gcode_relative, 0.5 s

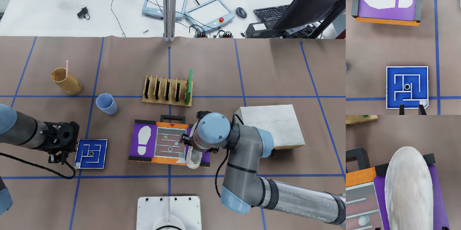R 317 -118 94, 1 0 -100, -31 -95 -1, 87. L 310 348 184, -1 -5 -100, -100 2 0, 25. Camera 191 -3 820, 35 -2 -94, -2 -100 2

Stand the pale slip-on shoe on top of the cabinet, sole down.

T1 G91 G1 X0.1 Y0.0 Z-0.5 A-0.1 B-0.1 C0.0 S24.5
T2 G91 G1 X0.0 Y0.0 Z0.0 A0.0 B0.0 C0.0 S24.5
